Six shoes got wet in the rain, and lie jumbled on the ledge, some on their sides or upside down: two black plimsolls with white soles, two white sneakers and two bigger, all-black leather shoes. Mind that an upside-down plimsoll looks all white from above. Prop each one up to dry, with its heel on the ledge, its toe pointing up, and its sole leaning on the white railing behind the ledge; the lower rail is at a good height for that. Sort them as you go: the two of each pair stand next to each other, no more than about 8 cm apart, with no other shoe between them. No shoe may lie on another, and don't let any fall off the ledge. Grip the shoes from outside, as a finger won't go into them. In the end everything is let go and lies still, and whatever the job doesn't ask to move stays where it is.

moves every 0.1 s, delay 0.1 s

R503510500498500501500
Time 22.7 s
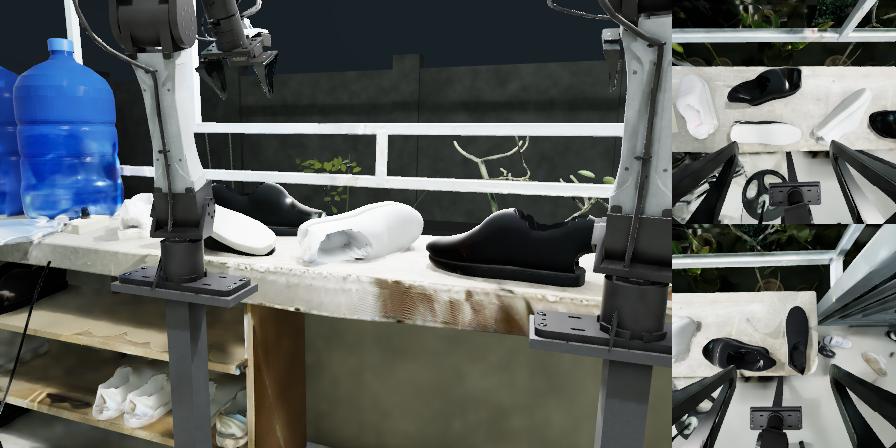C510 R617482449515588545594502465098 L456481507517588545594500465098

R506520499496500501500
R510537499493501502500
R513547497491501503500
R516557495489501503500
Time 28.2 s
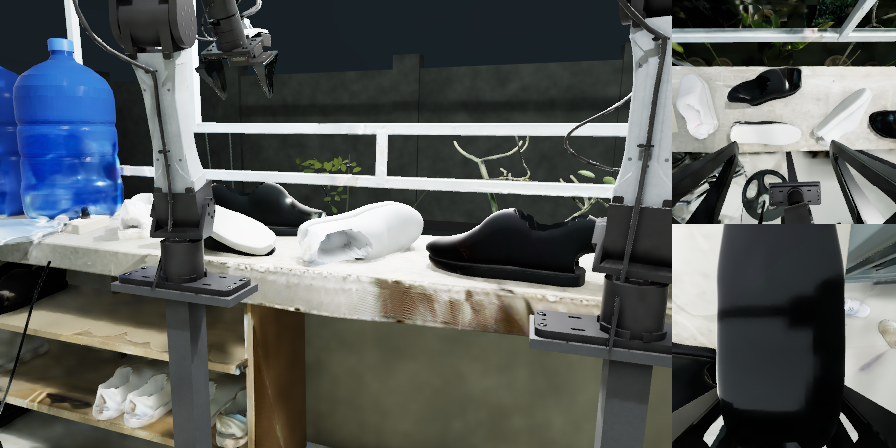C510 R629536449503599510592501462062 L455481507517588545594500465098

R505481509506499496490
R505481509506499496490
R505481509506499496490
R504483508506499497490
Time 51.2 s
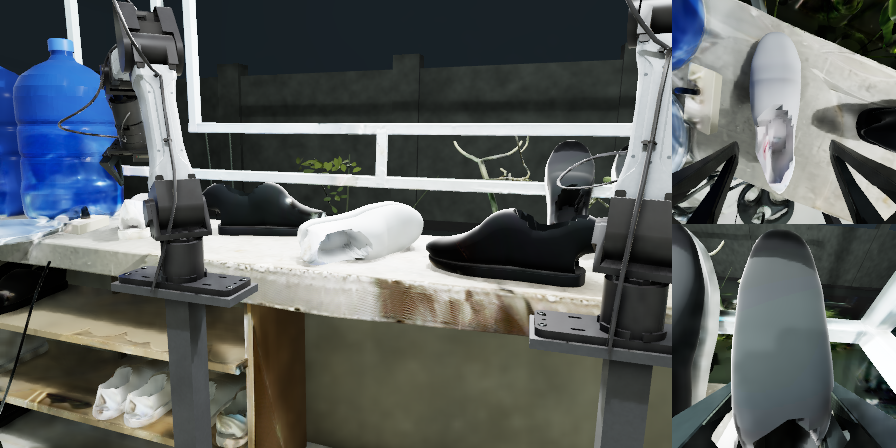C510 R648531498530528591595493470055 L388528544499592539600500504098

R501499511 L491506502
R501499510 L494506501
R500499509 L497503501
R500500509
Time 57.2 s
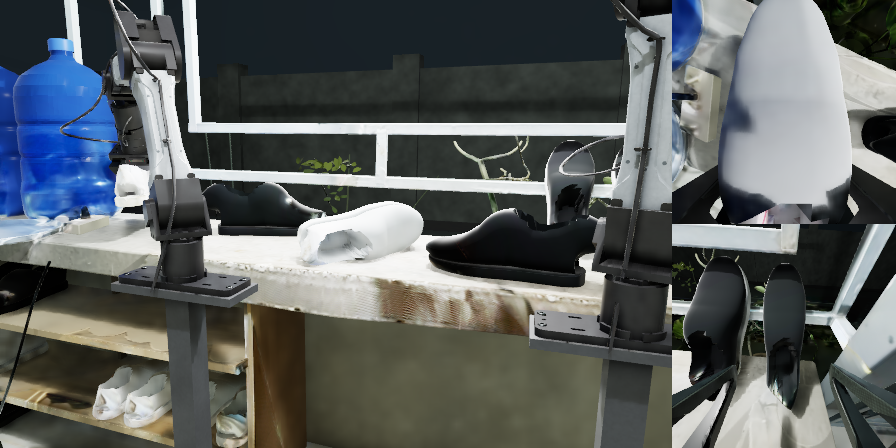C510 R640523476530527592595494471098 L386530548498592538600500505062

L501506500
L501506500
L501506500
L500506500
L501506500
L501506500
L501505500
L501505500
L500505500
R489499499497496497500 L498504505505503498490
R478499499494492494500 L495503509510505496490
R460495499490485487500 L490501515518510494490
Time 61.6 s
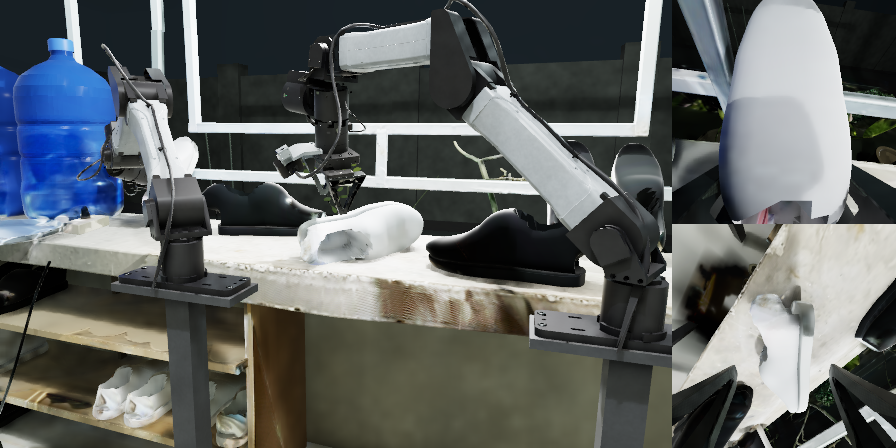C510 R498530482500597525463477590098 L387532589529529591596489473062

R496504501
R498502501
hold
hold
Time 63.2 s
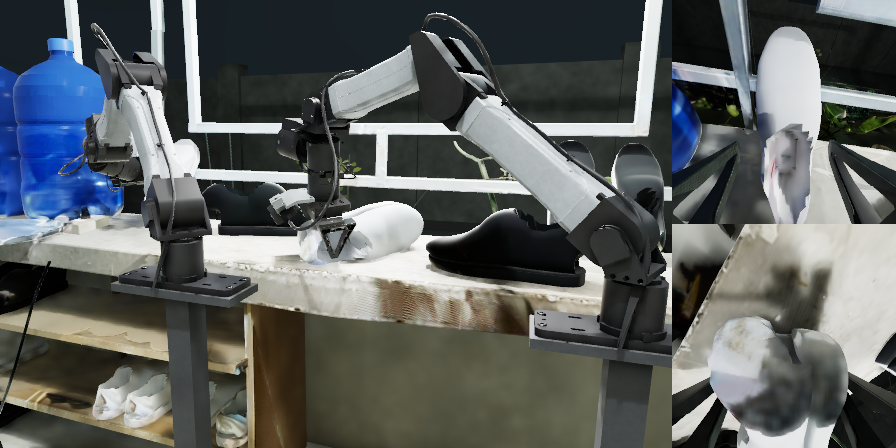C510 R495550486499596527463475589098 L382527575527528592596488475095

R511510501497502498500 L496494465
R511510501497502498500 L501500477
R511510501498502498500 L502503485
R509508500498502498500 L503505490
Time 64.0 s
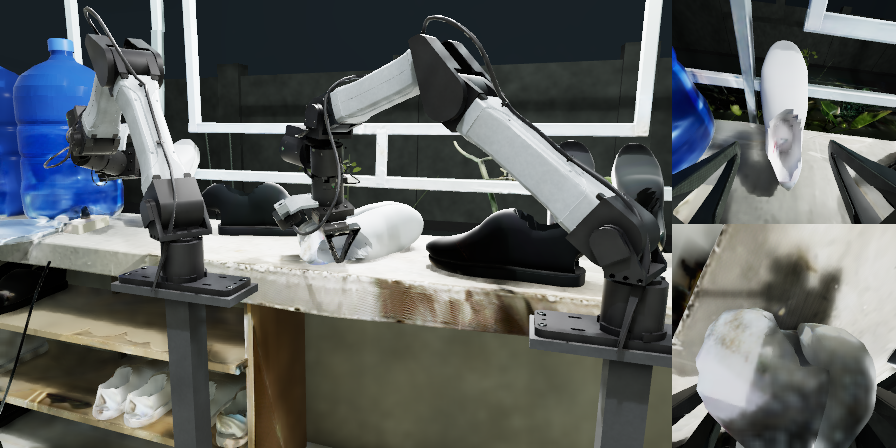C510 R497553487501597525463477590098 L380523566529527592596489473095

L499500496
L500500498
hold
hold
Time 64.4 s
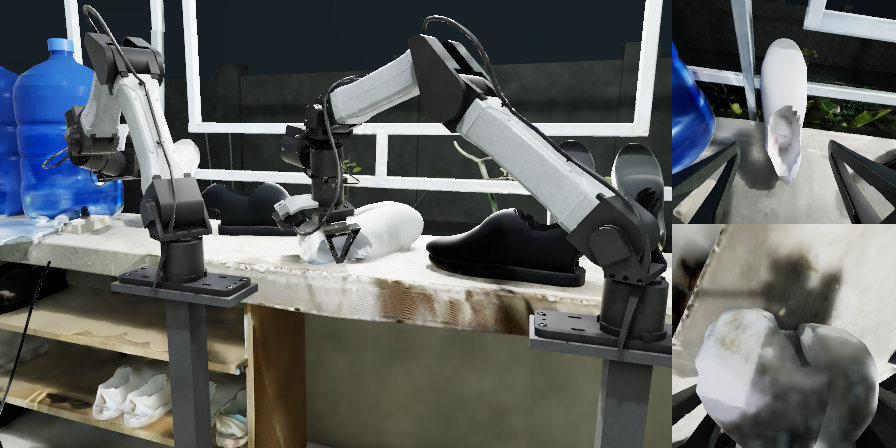C510 R497553487502597525463477590098 L380524565528527592596489474095

hold
R500499501500500501460
R500499500500500501460
R500499500500500501460
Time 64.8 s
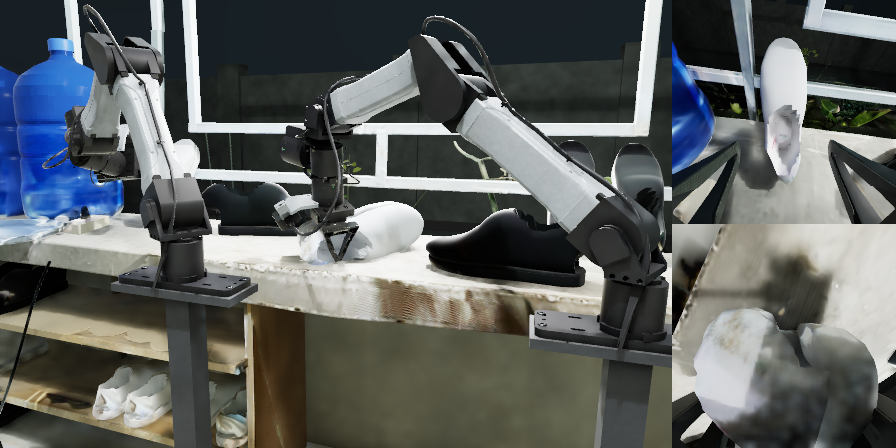C510 R497553487502597525463477590080 L380524564528528592596489474095

R501499499500500500460
R500499499500500500460
R500499499500500500460
R502493498
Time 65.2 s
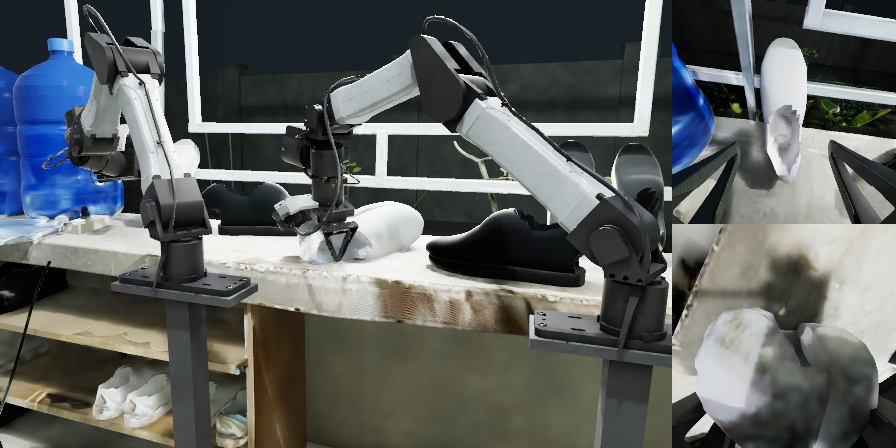C510 R497553487502597525463477590078 L380524564528528592596489474095

R503487496
R507471492
R509454489
R511439486
R506425492505500505490
R499431500509500507490
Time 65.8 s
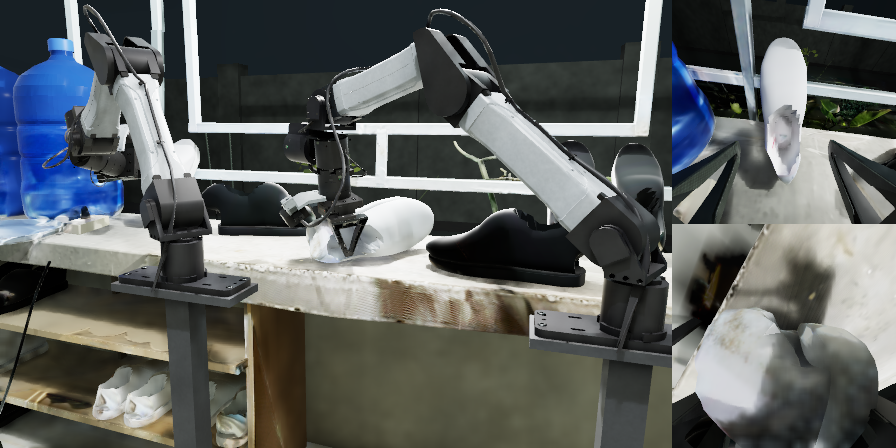C510 R502549481508598517462487592078 L380524564528528592596489474095

R494443507510500508490
R492457510510500508490
R493465509508500506490
R494466508508500506490
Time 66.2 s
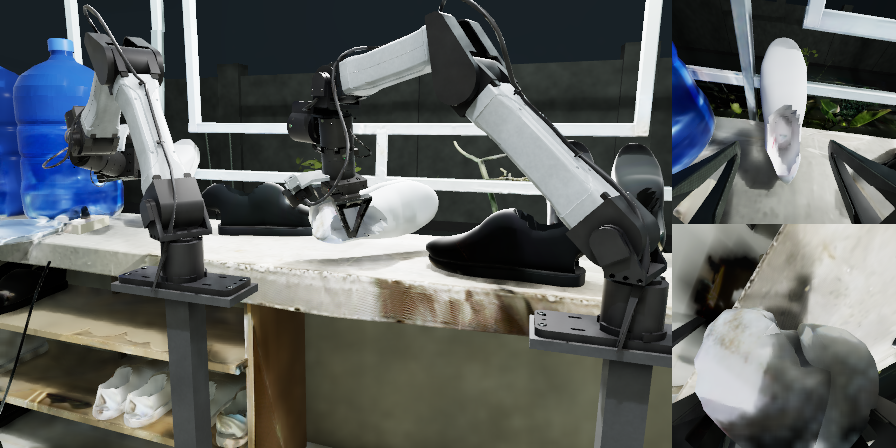C510 R503541480506598518462486592078 L380524564528528592596489474095

R493466508508500506490
R495469507507500505490
R496476505506500504490
R499487503504500501490
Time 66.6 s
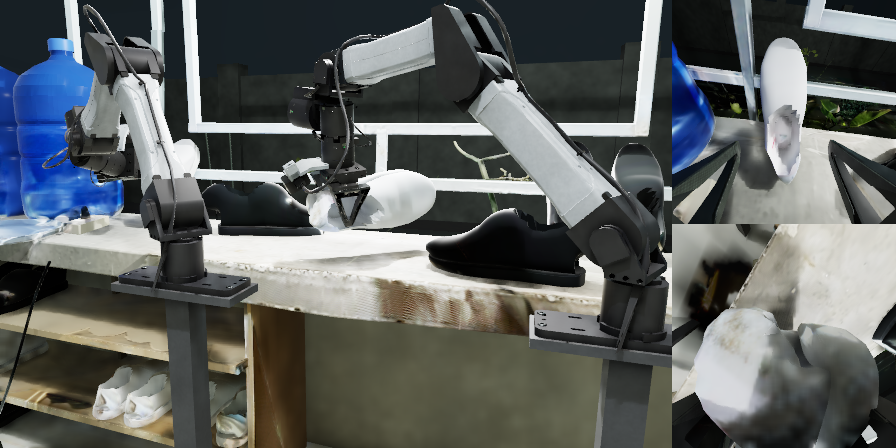C510 R502535481501597523463479591078 L380524564528528592596489474095

R501498501
R501504501
R500505500
R500505500
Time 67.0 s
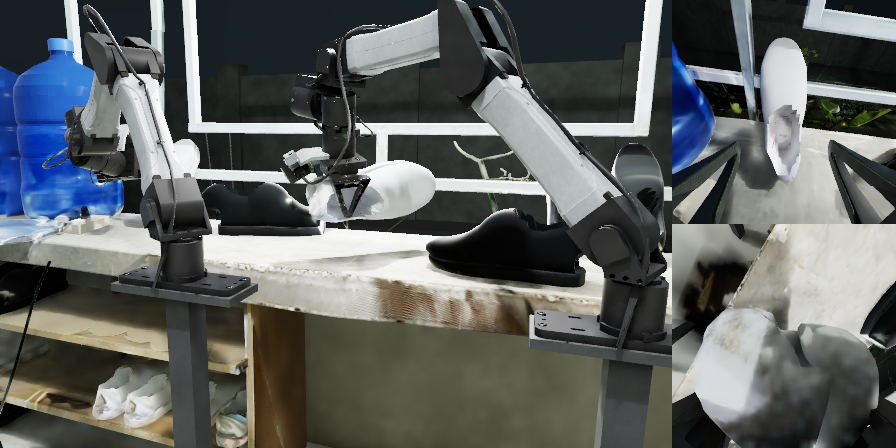C510 R502532482500597525464477590078 L380524564528528592596489474095

R500505500
R500505500
R500505500
R500505500
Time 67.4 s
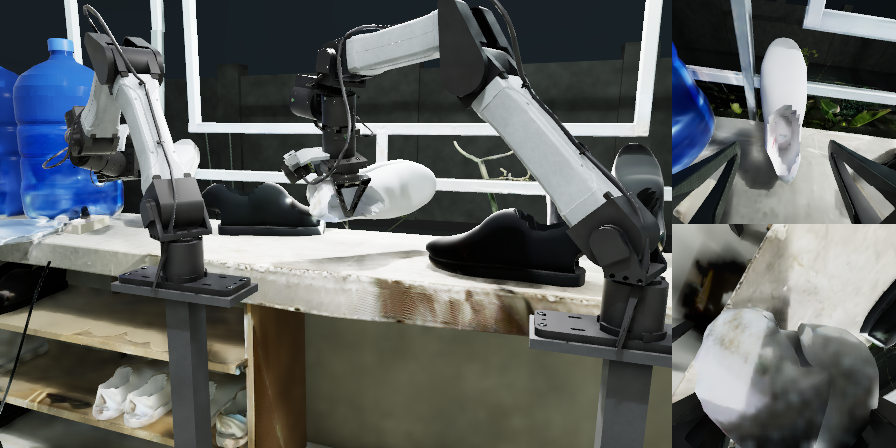C510 R502532482501597526464476590078 L380524564528528592596489474095

R500505500
R500504500
R497500504499503505490 L504496495496499495500
R495496508499506511490 L508493490493497491500
R489489514499511522490 L515484483488494485500
R487482518498514530490 L519477479484492481500
R488476516496517535490 L524473478481489478500
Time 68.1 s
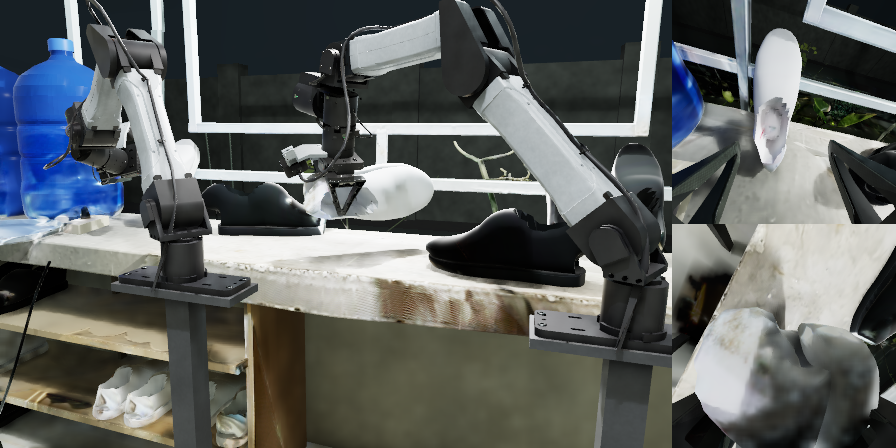C510 R499531487491595529474470592078 L384523559530534589594474478095

R486467513495517539490 L525472478480487476500
R482461512495517542490 L529475478478487474500
R480460510495517543490 L531478480477487473500
R480462509494517543490 L531477482477487473500
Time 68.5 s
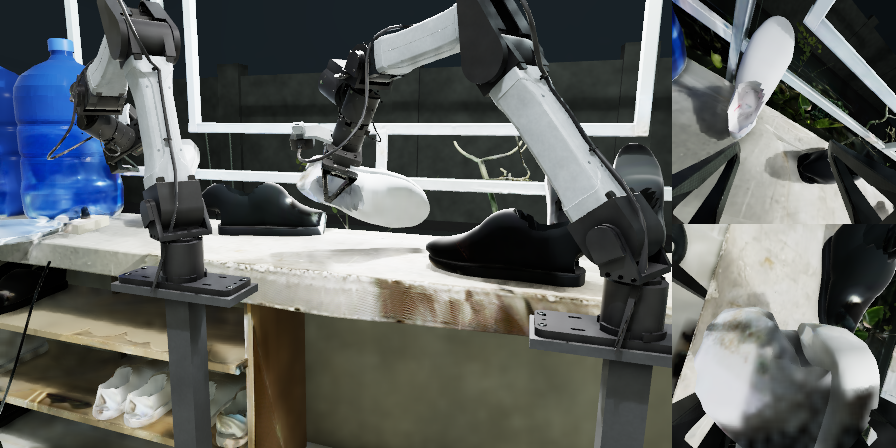C510 R496525498463586536506463593078 L394514549532547582583445499095

R480464507492516543490 L529472484477486475500
R481464507492515543490 L528465486479486476500
R483463508492515543490 L528463487480486476500
R484461508492515543490 L529465487479486476500
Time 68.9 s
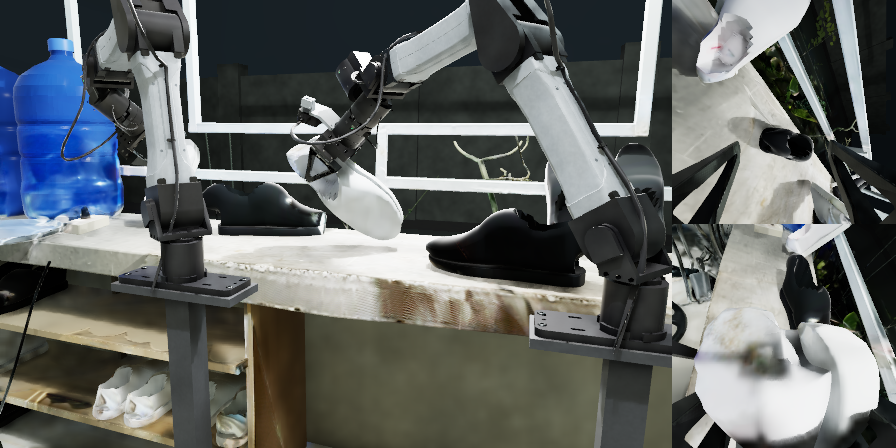C510 R489517507440564548539471587078 L406508540540558570560425528095

R485460509492514544490 L531467487478487475500
R486459509493514544490 L532468487478487475500
R487460510493514543490 L532468487479487475500
R488464512492514542490 L534467487479486474500
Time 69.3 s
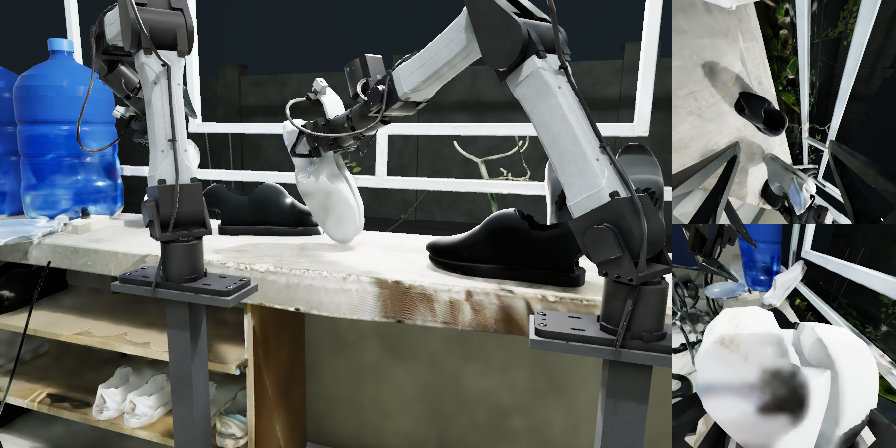C510 R484506514428533561563494577078 L417500532550564559532423556095

R488472516492515541490 L537466487479487473500
R485484518491515540490 L539466487479487472500
R482493519490515539490 L540467487479487471500
R481485521492515540490 L540468487478487471500
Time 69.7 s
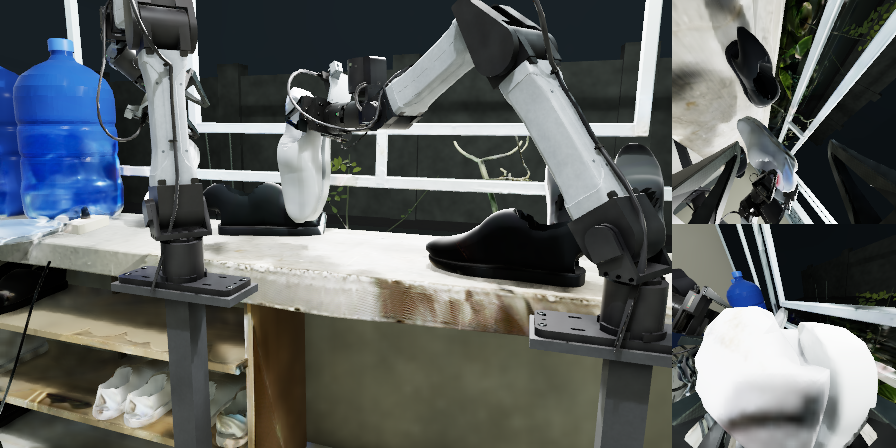C510 R481495522433503575573524564078 L429492526561562550503436577095

R483467521496517542490 L540469487478487471500
R488458520499516540490 L536472490480488473500
R492457516501515537490 L534475491482490475500
R495467511501511530490 L528482493484492479500
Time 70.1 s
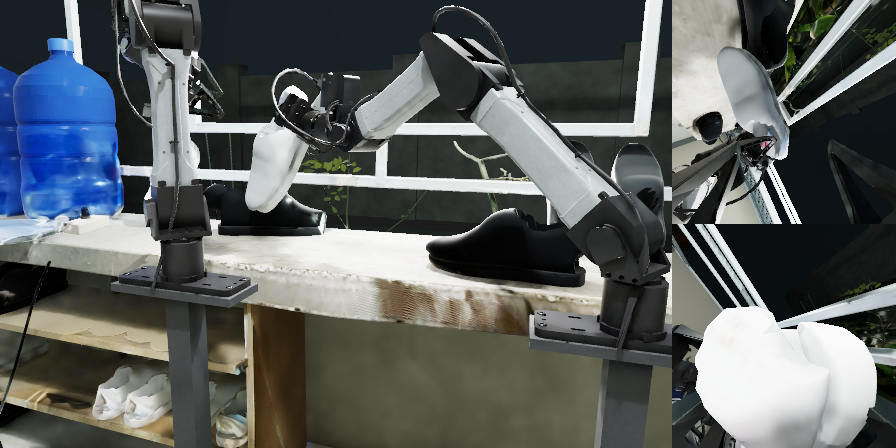C510 R475491530451486586570553548078 L440484521570554546478455587095

R497476508501508524490 L523489494485494482500
R497483502501504516490 L515495497489496488500
R497486498502501511490 L510498499493498492500
R495486495502498507490 L507500500495499495500
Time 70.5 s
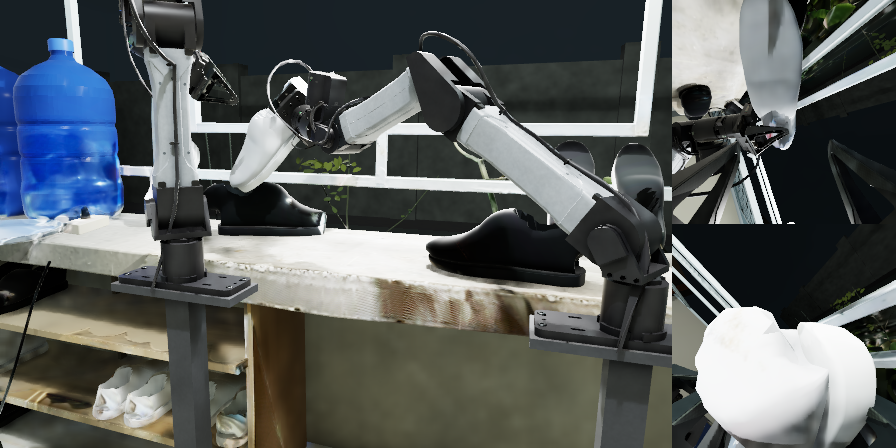C510 R475487534465479591563566540078 L446480519575549545467469589095

R492486493503496505490 L506500500496500496500
R491485492503495505490 L505500501497500497500
R490486492503495504490 L505500501498501497500
R491487493503496504490 L504500501
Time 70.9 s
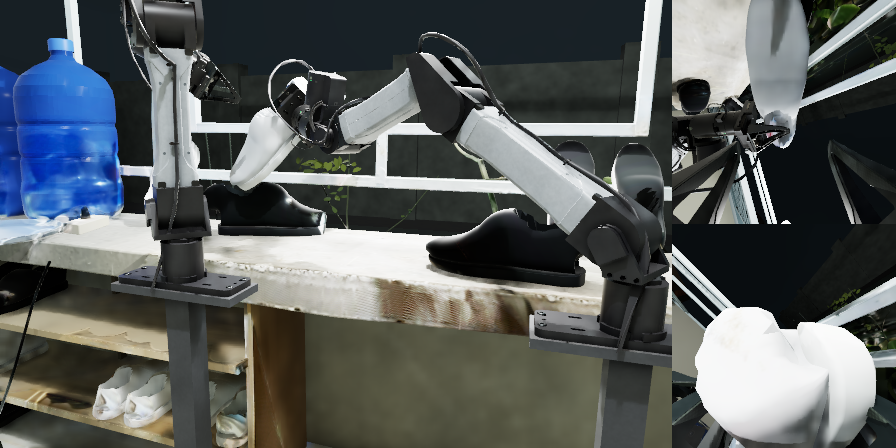C510 R476487535467478592562568538078 L447480519575548544465472589095

R493490494503497503490 L502501501
R496495497502497501490
R497501499 L499502501
R499503501 L499502501
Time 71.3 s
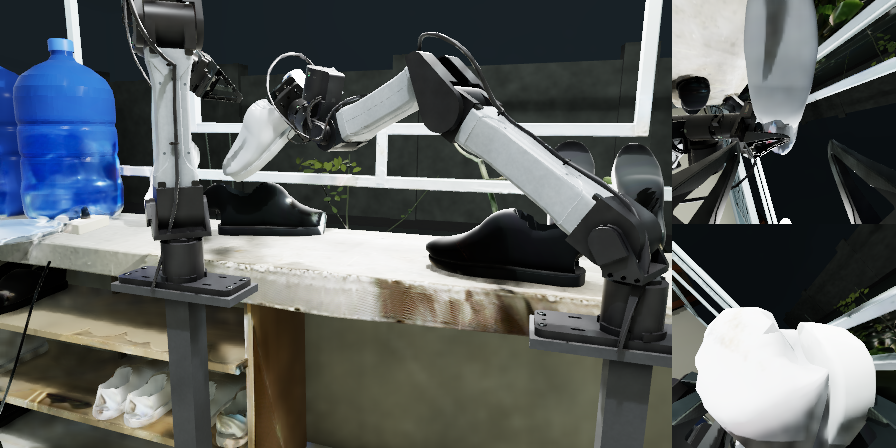C510 R474483533466474591559569542078 L447479519576547544465472590095

R500503501 L499502502
R501503501 L499502502
R502503502 L499502501
R502503502
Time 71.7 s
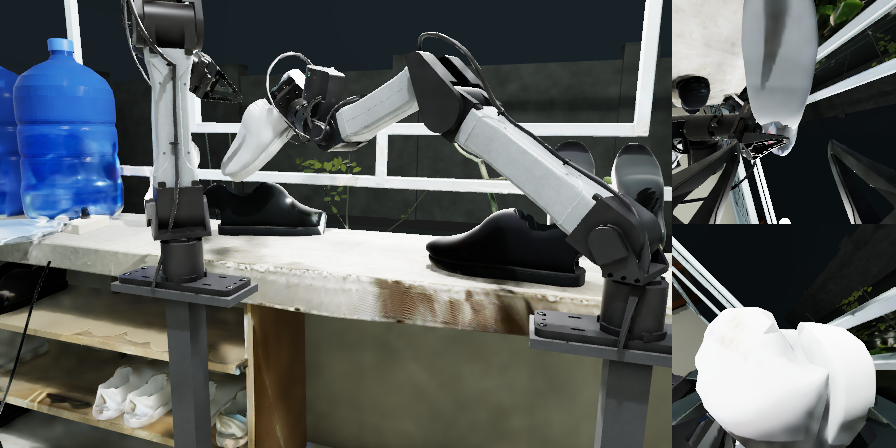C510 R473483533465474590558569543078 L447479520577547544465473590095

R502503502
R502503502
R501503501
R501503501
R500502501 L506506500501499501500
R500502500 L513512499501498502500
L520514501
L523510502498498501500
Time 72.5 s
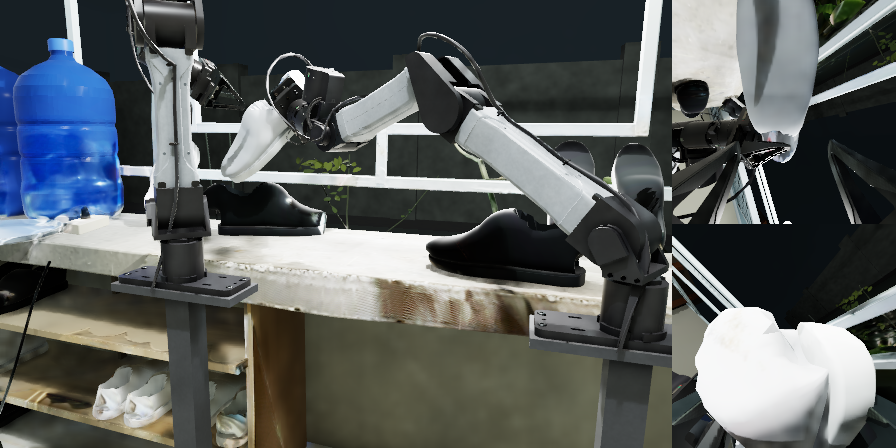C510 R473483533464474590558569543078 L450483521577547544466471589095

L526513508496497501500
L529518512495496501500
L528520511494495500500
L525518510493494500500
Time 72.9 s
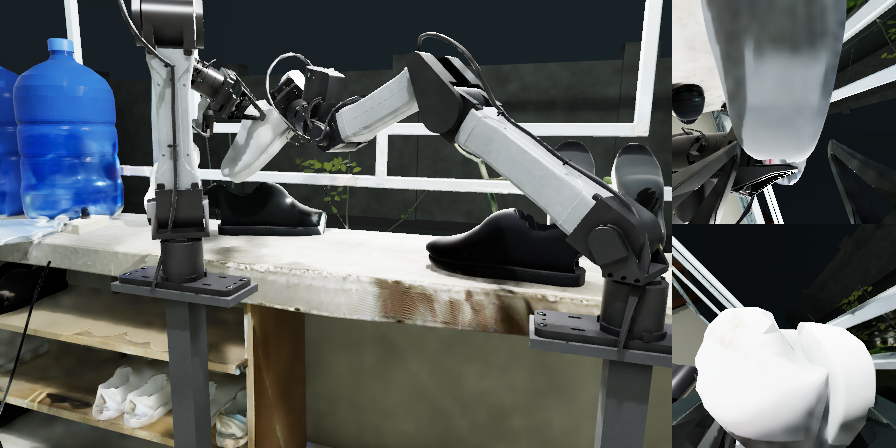C510 R473483533464474590558569543078 L460488526577546543469468589095

L516513506494494500500
L509507504495494501500
L501503501497495501500
L499499500499496502500
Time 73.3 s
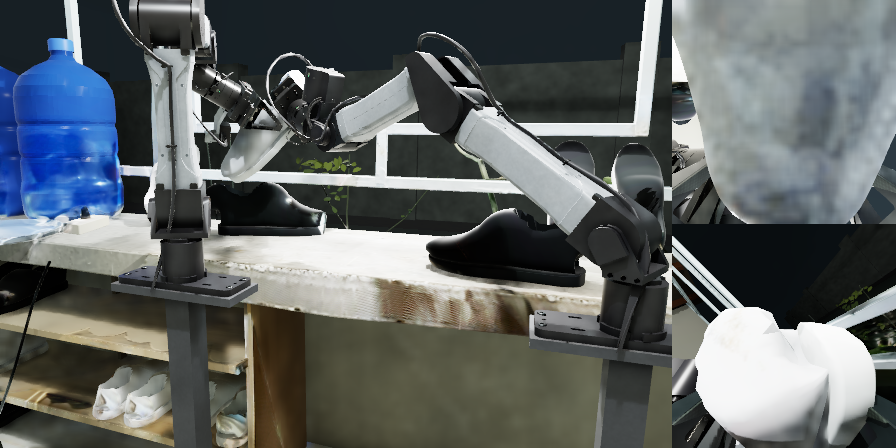C510 R473483533464474590558569543078 L466493528577548542467473591095

L498498500500497502500
L498498500501497502500
L498497500501497502500
L498498500501498502500
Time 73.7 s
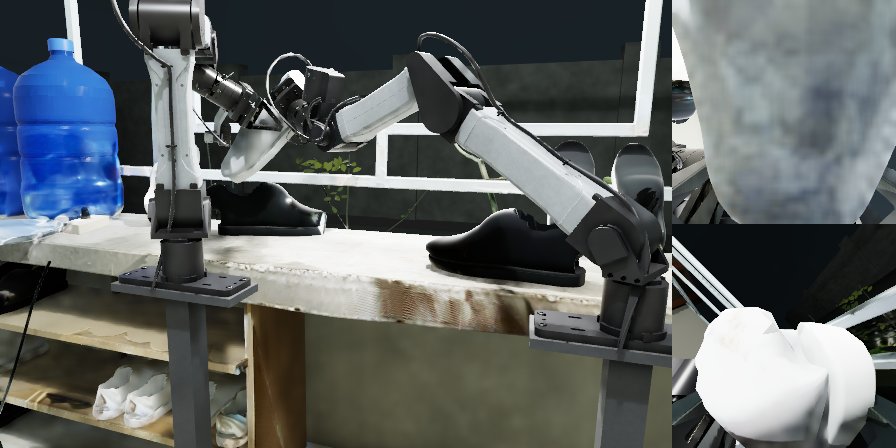C510 R473483533464474590558569543078 L466493528577548543466474590095

L499497499
L499498499
hold
hold
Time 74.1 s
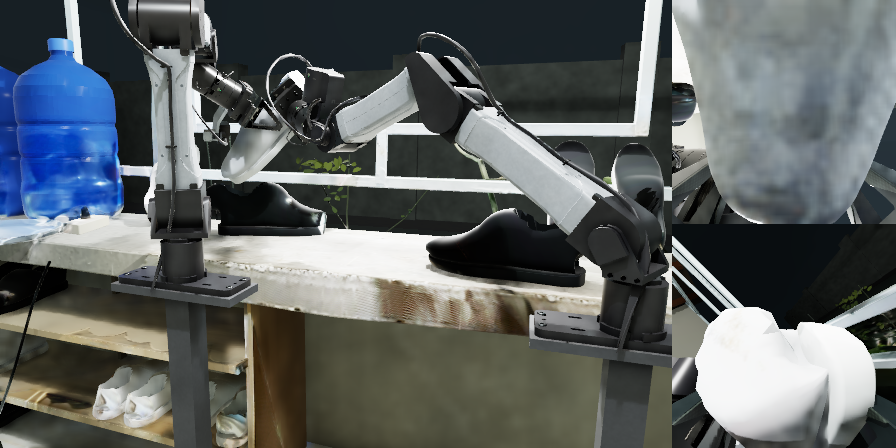C510 R473484533464475590558569543078 L466493528575549544465473590095

hold
hold
L501499500500500500460
L501499500500500500460
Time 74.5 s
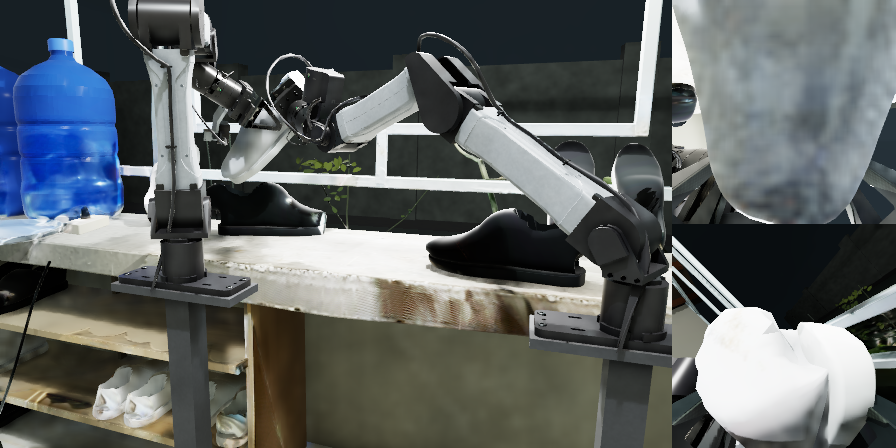C510 R473484533464475590558569543078 L465493528574550545465473589085

L501499499500500499460
L501499499500501499460
L502499499500501499460
L501499499500501499460
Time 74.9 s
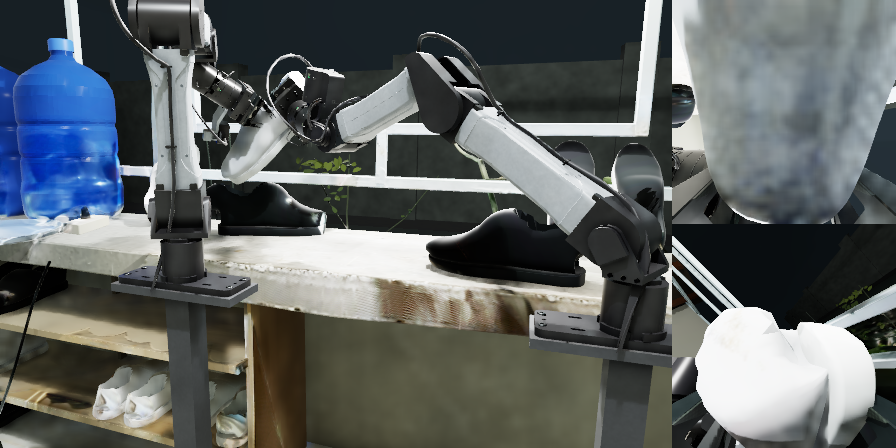C510 R473484533464475590558569543078 L465493528574550545464473589068

L501499499
L501499499
R500499500500500500521 L501499499
R501499500500500500521 L501499499
R500499500500500500518 L501499499
